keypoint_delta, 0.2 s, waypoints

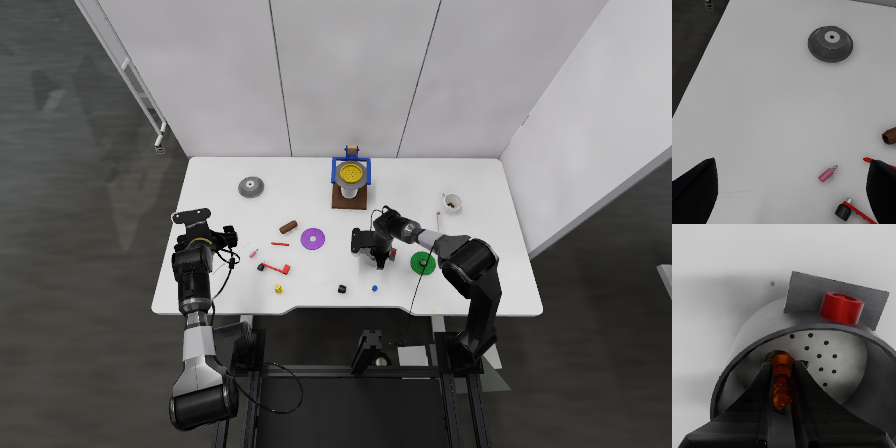R 135 1001 429, -3 100 1, 7 -1 100, 9. L -316 796 394, -17 74 65, 97 1 24, 84. Camera 1043, 1 88 47, 100 -1 0

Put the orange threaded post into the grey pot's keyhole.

R498504498500499506505500487 L499501501502503500494501496
